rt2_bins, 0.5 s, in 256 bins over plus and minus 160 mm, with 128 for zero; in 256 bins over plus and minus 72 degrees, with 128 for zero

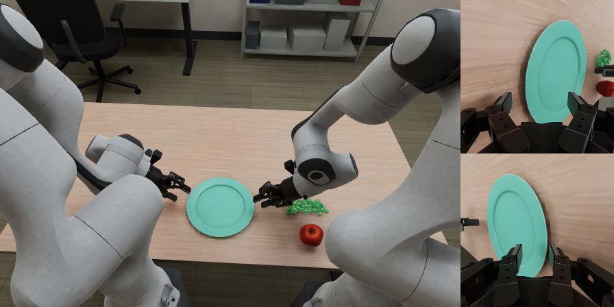R 331 -55 61, 0 71 -70, 0 -70 -71, 36. L 332 227 63, 0 -71 -70, 1 -70 71, 72. Camera -173 22 880, 65 4 -75, 8 -100 1

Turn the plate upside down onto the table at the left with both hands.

0 128 134 120 128 128 128 147 128 123 119 128 128 128 147
